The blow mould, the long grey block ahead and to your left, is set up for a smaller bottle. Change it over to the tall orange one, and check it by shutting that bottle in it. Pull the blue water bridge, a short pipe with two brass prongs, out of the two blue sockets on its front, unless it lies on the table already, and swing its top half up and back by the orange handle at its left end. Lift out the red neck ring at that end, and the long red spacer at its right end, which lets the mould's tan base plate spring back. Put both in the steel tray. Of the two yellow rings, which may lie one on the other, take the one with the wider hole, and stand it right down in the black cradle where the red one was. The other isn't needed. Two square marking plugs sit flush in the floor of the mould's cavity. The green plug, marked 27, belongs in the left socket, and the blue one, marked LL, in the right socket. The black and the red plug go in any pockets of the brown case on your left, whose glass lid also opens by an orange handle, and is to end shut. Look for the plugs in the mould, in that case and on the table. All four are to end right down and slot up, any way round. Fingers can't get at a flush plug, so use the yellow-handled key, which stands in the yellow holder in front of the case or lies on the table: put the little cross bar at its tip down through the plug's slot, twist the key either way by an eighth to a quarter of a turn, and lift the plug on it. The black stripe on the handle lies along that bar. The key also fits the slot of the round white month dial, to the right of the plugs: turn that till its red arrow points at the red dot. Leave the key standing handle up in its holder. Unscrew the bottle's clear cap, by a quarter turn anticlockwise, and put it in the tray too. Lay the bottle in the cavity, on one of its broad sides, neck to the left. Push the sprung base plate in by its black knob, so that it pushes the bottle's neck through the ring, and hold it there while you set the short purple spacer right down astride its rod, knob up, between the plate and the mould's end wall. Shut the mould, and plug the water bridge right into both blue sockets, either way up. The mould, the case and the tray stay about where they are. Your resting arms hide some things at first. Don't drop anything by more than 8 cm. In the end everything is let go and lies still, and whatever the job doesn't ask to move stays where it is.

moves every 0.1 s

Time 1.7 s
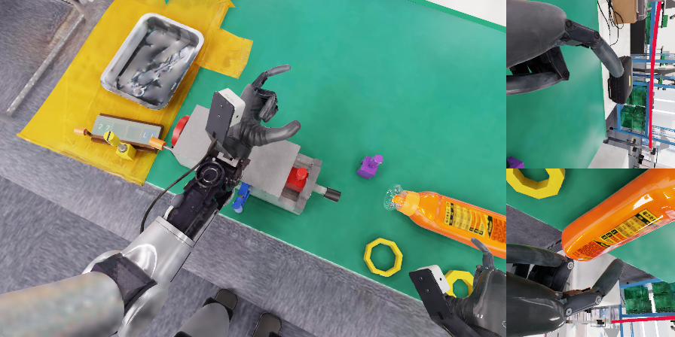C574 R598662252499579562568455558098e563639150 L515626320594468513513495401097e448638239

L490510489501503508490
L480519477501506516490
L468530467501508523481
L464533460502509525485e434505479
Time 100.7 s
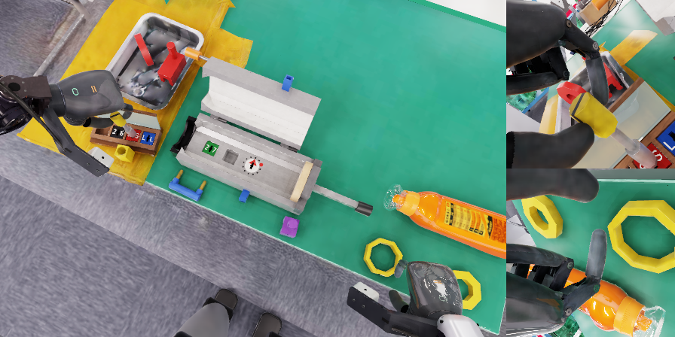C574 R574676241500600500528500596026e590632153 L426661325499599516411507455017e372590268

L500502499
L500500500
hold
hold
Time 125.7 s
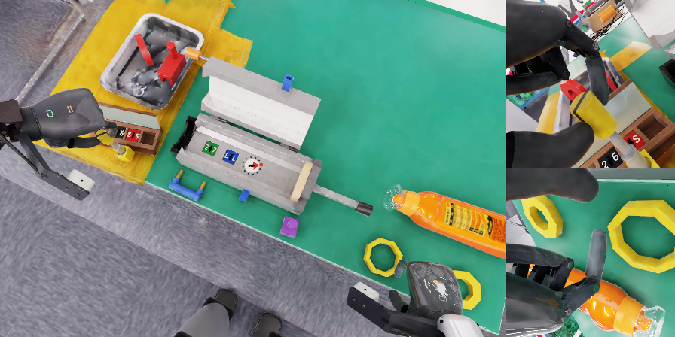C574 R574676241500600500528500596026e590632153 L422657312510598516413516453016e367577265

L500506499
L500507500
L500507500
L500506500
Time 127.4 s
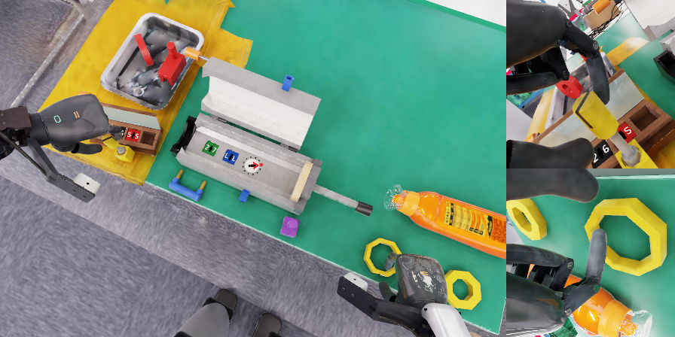C574 R572682244500600500530500595026e587634157 L422662312511598515413517453031e368583264

R497519504 L499487500500498500500
R498518501e490504502 L498473500500497500500
R499511500500500500482e491503501 L500469506500492501500
R498505500500500501482 L503470513500487501500
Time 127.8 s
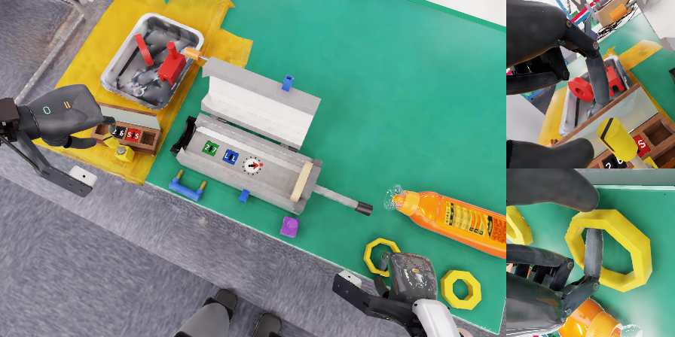C574 R571688245500600500530500596011e584636158 L423653314510598516419517444031e367575265

R499502500500500500493 L509482523501483501493
L512493533501481501493
L514502537500473498489
L511505542500465497491
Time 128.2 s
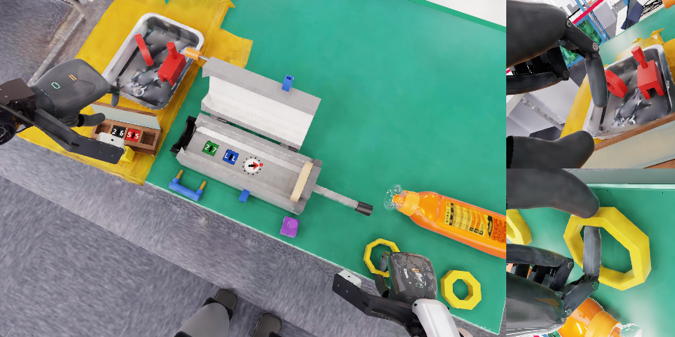C574 R571688246500600501530499596008e584636158 L426651327502598518443516419021e368580266

R499501500499500500506 L504509541499463496491
L500511542499463494494
L494513538498463494495
L491514534497463493500
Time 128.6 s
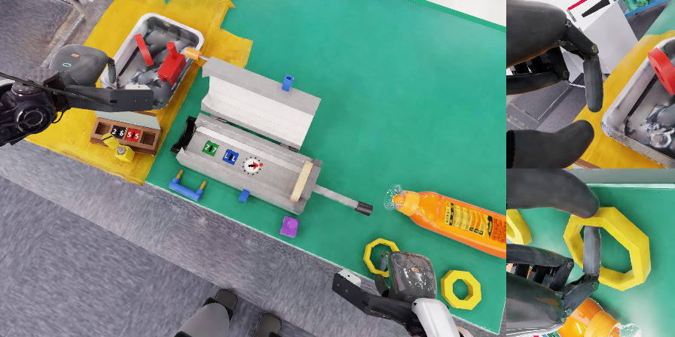C574 R571688246500600500530500596008e584636158 L423656344498599515496515401008e375597267

L484514526497464492500
L480514520497464492500
L472515509496463492500e602615456
L454524497492451486500e621600463
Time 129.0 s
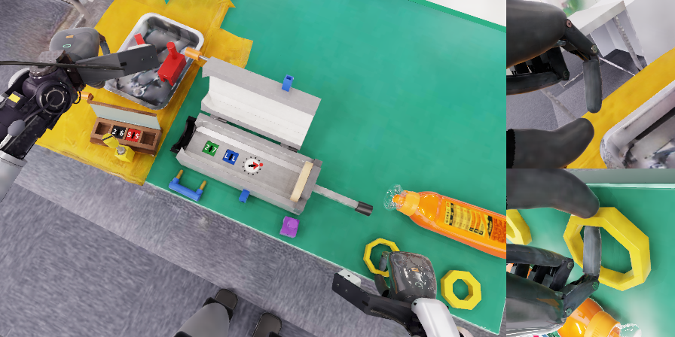C574 R571688246500600500530500596008e584636158 L422654355500598520524519405007e388616265

L437542485487444483500e619570476
L441553477485446481500e609540492
L470558477488465485500e574518499
L503549488495487490500e536505501
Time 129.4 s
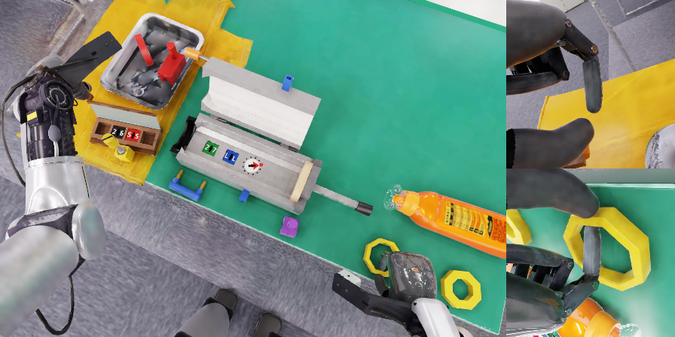C574 R571688246500600500530500596008e584636158 L401669351507599511576502435007e422634260

L504521494499498497500
L499507488
L497502482
L496499479e514506487
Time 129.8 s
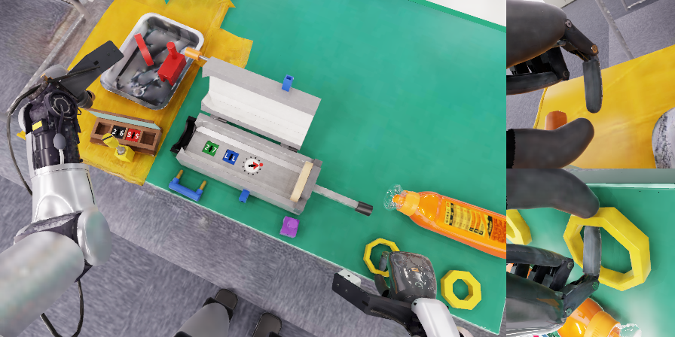C574 R571688246500600500530500596008e584636158 L401671347508599510576500435007e425636257

L495495478e517506486
L498495477
L496500475
L495503474
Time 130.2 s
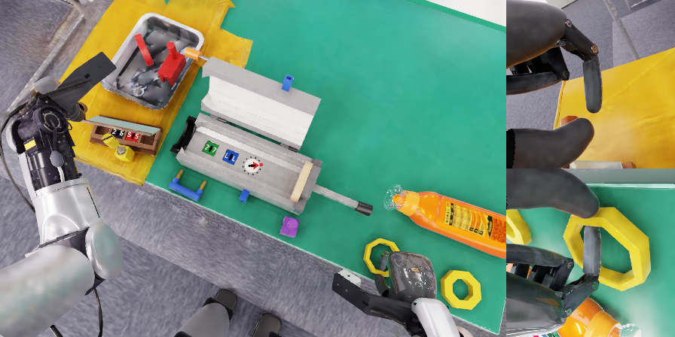C574 R571688246500600500530500596008e584636158 L399669337508599510576500436007e429638250

L495507475e507505481
L495509477e507504482
L498511481
L497511484
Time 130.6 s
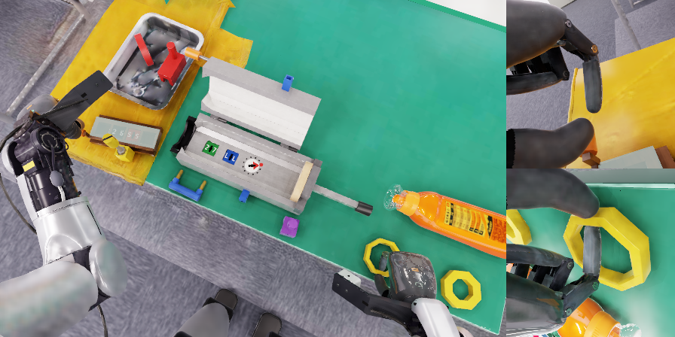C574 R571688246500600500530500596008e584636158 L398673329508599510576500436007e430640244

L498510488
L498509491
L499507493
L499507494
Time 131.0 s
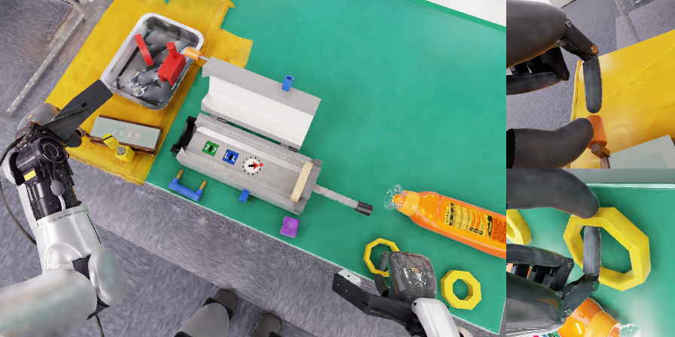C574 R571688246500600500530500596008e584636158 L397675326508599510576500436007e430640240

L500505497
L500504498
L501502499
L501502499
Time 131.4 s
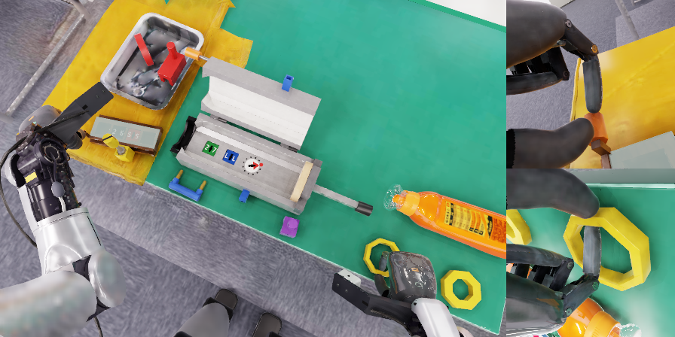C574 R571688246500600500530500596008e584636158 L397676326508599510576500436007e430640240

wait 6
R499486499 L496485500
R499470499 L491469501
R486464512509492503500 L490457504505509494513
R471467521516483505500 L495456503509518488513
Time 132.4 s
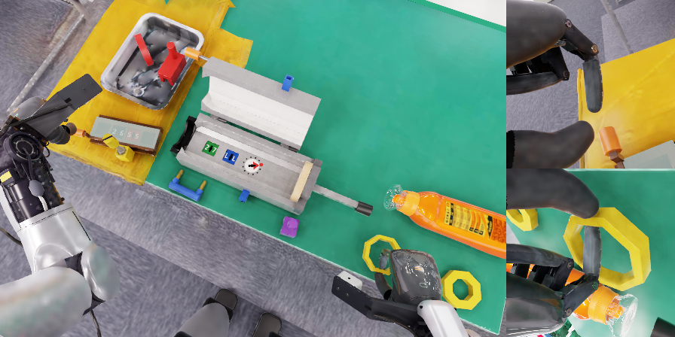C574 R568680247498600503525497597008e585635158 L397667326516598510572496430010e427640241

R460472526519479505500 L498461498510523486527
R457474530520478505500 L505466496511528483524
R454476530517480505500 L519471489511529483531
R454476532515483504500 L531477484510528484523
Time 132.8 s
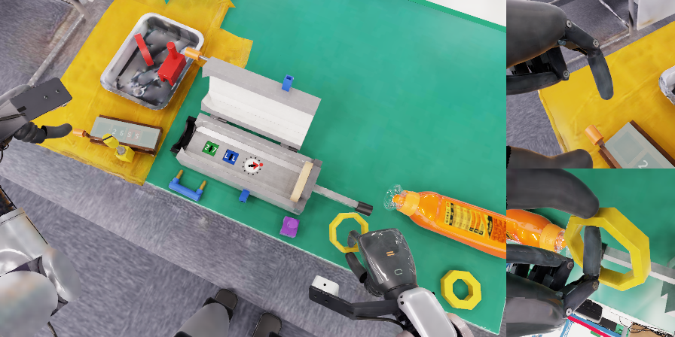C574 R547668259483594528494470595008e586635166 L404652323550586513532496405049e411638238

R452476532513486504500 L545485480508525485524
R452477532511488503500 L551491479507521487516e488498477
R451478532510489503500 L557494478507521488519e491499477
R451478533509490503500 L555498475506521489514
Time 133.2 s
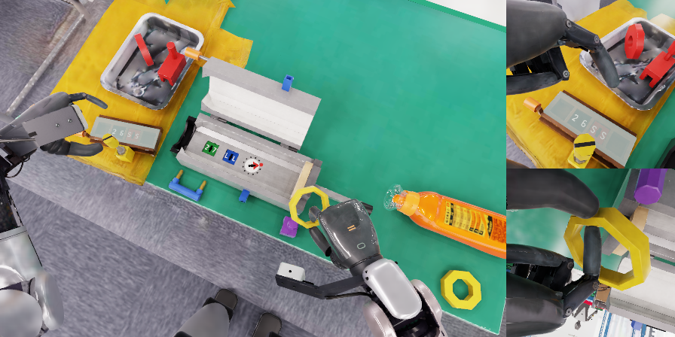C574 R530662270475589537481458589008e580636178 L423648316567574505503503400073e407638231

R450480533508491503500 L557494477506520488516
R450480533508492503500 L558493478506518489512
R456483528507493503500 L558492479506517489510e500500493
R462485524506494502500 L557492478506516490507e499500496
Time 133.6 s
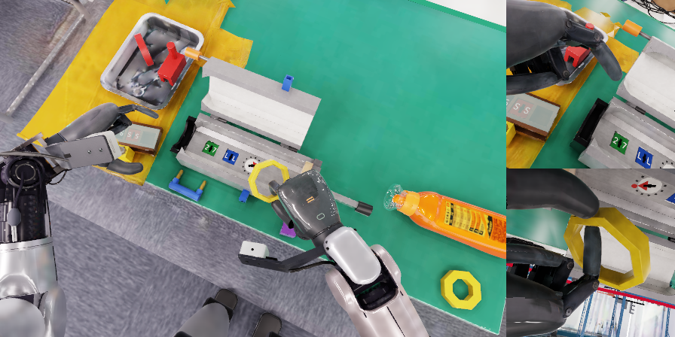C574 R509655283467584543472448581008e569634194 L451644306580559490476516404090e410639228

R480490513504496501500e496491521 L555492477505516492505
R493493504e506494511 L556489478505515491500
R503499502 L556489481505512492500
R502500501 L554491482504511493500e509502505
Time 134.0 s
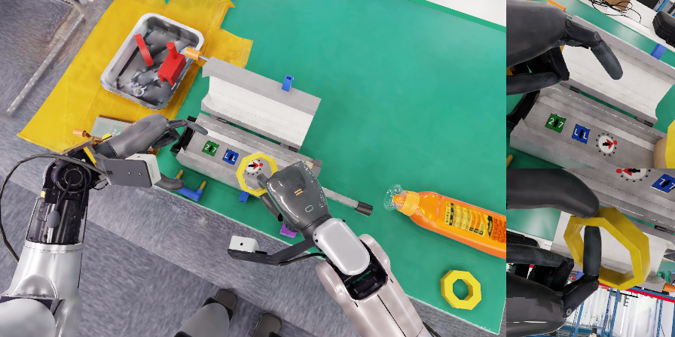C574 R505653285465583544470446579008e568632198 L474641297583551477460526412092e415640227

L545499485503507495500e504501504
L535510488502503499500
L519508494
Re505498503 L507501498
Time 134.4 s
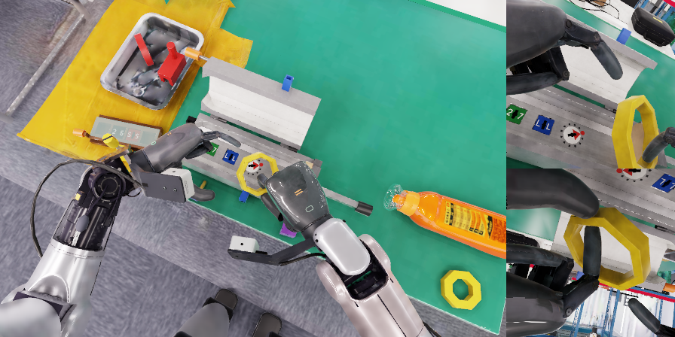C574 R505653285465583544471446579008e568632198 L485643293583549474457528414092e417640228

Re505498503
hold
hold
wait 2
L511503501
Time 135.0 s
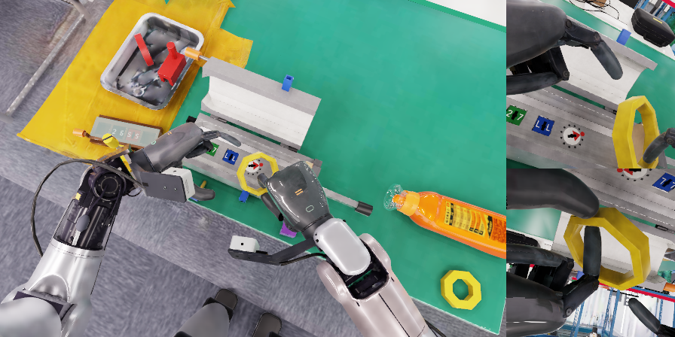C574 R506653285465583544471445579008e570631199 L486643293583549475457529414092e418640228

L522507502
L526509500499499500500
L524509498
L521510496e502500503
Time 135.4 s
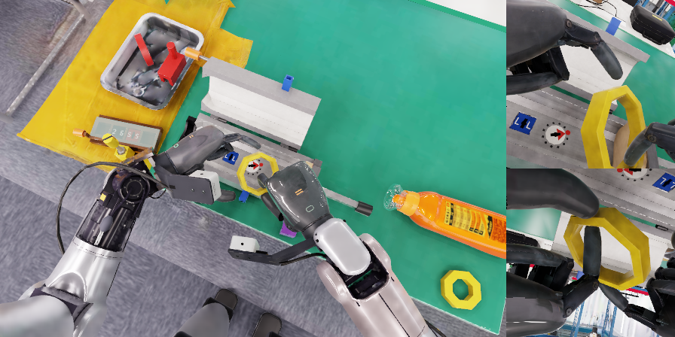C574 R506653285465583544471445578008e570631199 L495646293583549476458529414092e423641229

L519510495e499500504
L509508496500500500480
L503503499500500500480
L501502500500500500485
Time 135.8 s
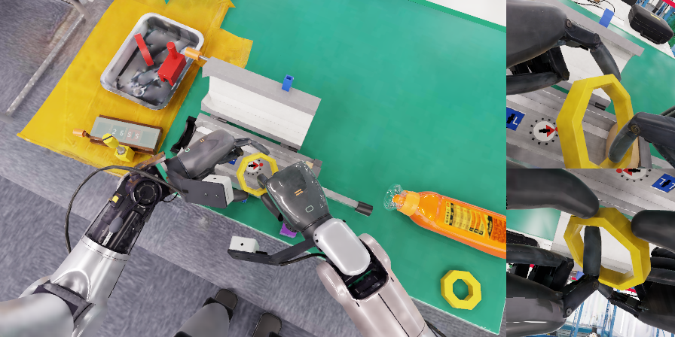C574 R505653285465583544471446579008e570631199 L500649292584549476459529414075e423641230

L501502499500500500494
Le494499503
Le493499503
R498500499
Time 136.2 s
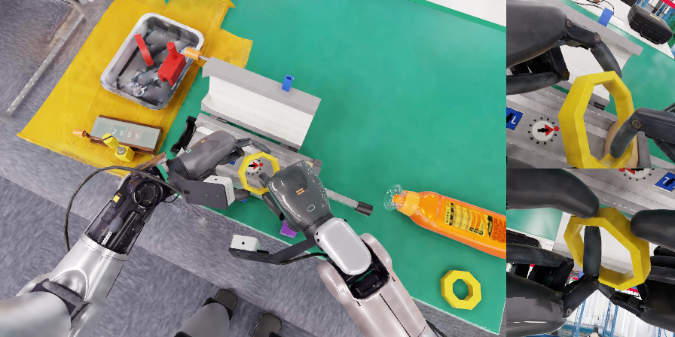C574 R506653285465583544471445579008e570631199 L500649292584548476459530414073e421641230

R498500499
hold
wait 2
R499499499500500500523
R499499499500500500523
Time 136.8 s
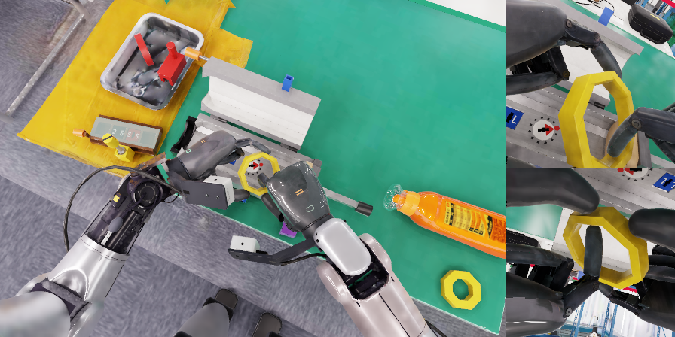C574 R505653285465582544471445578017e570631199 L500649292584549476459529414073e421641230

R500499500500500500513
R502500501
R508487495 L498499501
R513475488 L496499501e491499505
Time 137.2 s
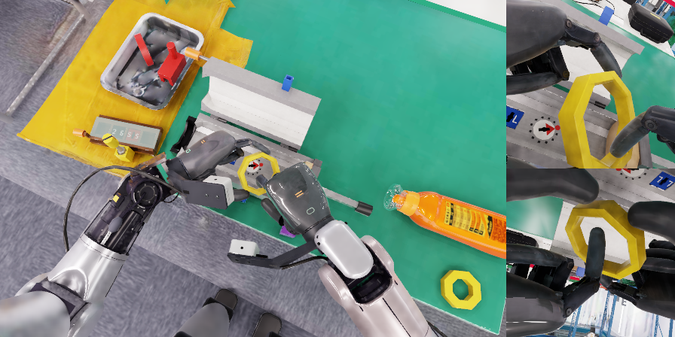C574 R506649283464583543470446578023e572631198 L500649292584549476459529414073e420641231

R531477486498505498510 L488494504500500501500e484498506
R543485486495508497510 L480491506501500503500
R556497489493512496519 L470495518503498513500
R562505491491514494516 L463503526505496523500
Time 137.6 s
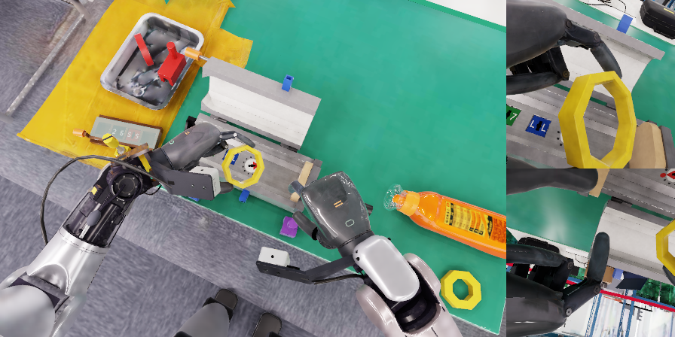C574 R520644278470586541476452584037e580632192 L492648295580556477457525413073e414640233

R564509491490514494521 L459506534508495530500
R563508492491514494516 L457509536508494533500
R564509491491515494522 L457508538509494534500
R564508491491514494516 L458508538509494535500
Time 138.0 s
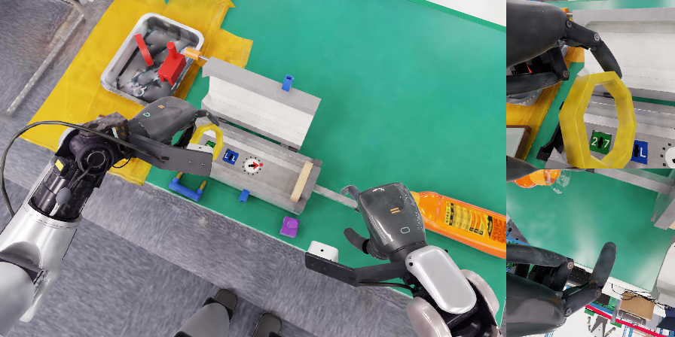C574 R547647274485594531491468594065e591631184 L472654311539591490456510411073e404635245

R564508491490514494520 L460509538508494534500
R564507491491515493515 L461511537508495532500
R563507491491514493516 L475519525505497521500
R563507491490514494512 L488525513503499511500
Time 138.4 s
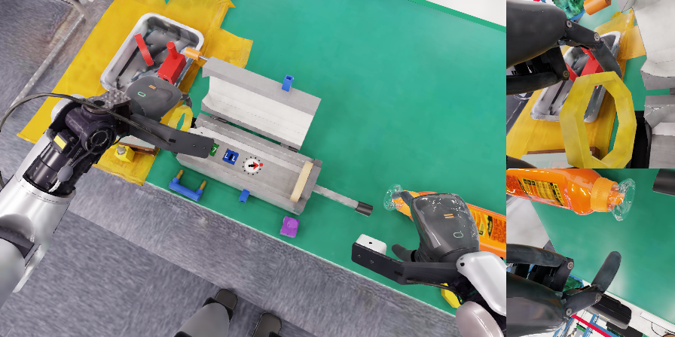C574 R568650270496598520505480598084e597628179 L459659323504600500459501409073e401630255

R565507491490515494511 L496517503501500504500
R564506491491514494507 L499504501
R565506491491514493505
R565505491491515493500
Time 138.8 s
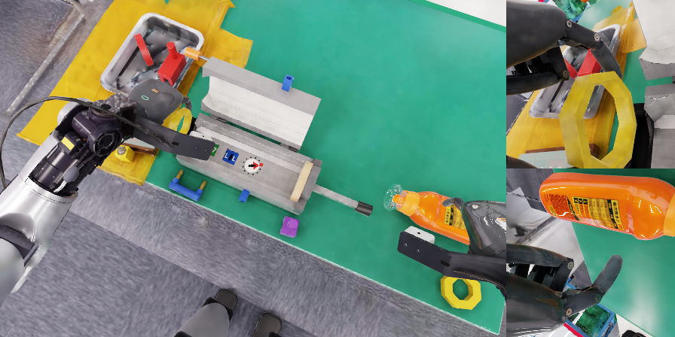C574 R593654267506600506523493597092e603624177 L458664323500600501459501409073e401630255

R557504492492513494500
R548503493493511495500
R528501496496506497500
R512498499499503498500
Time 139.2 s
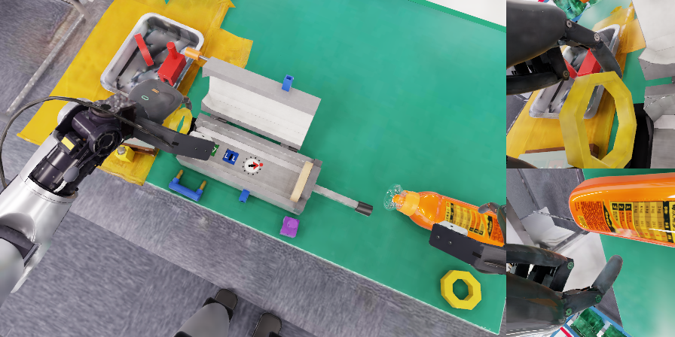C574 R610656264512599495536500593092e607621178 L458664323500600501459501409073e401630255

R505498500
R505499500
R504499500
R504499500
R504498500
R504498500
R504499500
R504499500
R504499500
R504499500
R504499500
R503498500
R502499500
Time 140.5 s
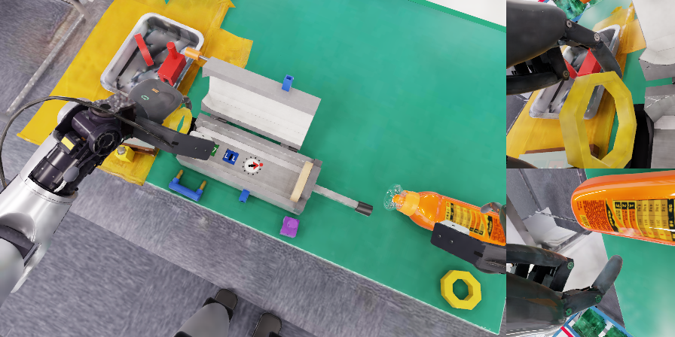C574 R611655264513599495536500593092e607621178 L458664323500600501459501409073e401630255

hold
hold
L500502500501500500500
L499505499502500500500
L499506497
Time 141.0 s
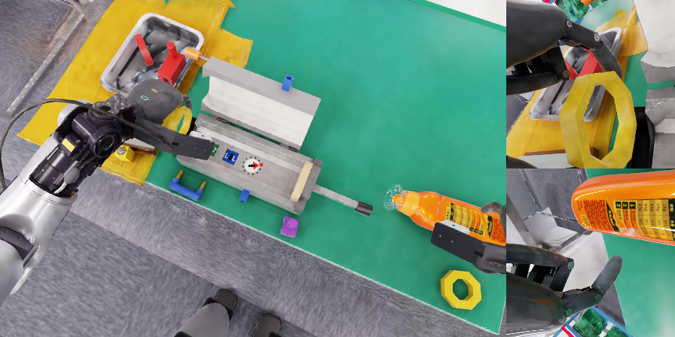C574 R611655264513599495537500593092e607621178 L458664324501600503460503409073e400630255

L499506497
L500506499
L500507498
L500507498
